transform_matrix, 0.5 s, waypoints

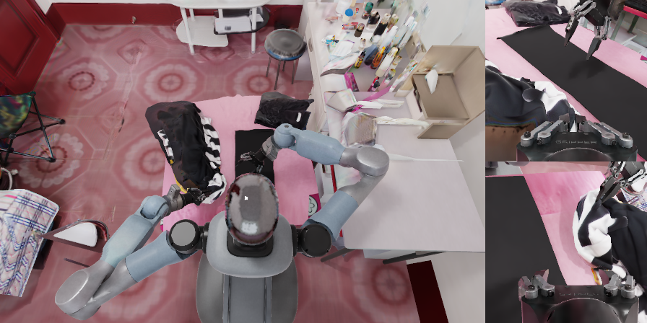R 377 35 106, -21 62 -76, 39 76 51, 78. L 264 181 102, 47 -64 -61, -71 -68 16, 10. Camera -161 13 1259, 45 2 -89, 3 -100 -1
right matrix: -0.896 0.389 -0.213 0.377 0.185 0.764 0.618 0.035 0.403 0.514 -0.757 0.106; gripper: 0.078
left matrix: 0.522 -0.715 0.465 0.264 -0.362 -0.680 -0.638 0.181 0.772 0.165 -0.614 0.102; gripper: 0.010

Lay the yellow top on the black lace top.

right matrix: -0.895 0.393 -0.211 0.371 0.190 0.764 0.617 0.053 0.404 0.512 -0.758 0.088; gripper: 0.059
left matrix: 0.519 -0.710 0.476 0.276 -0.350 -0.685 -0.639 0.188 0.780 0.165 -0.604 0.131; gripper: 0.000
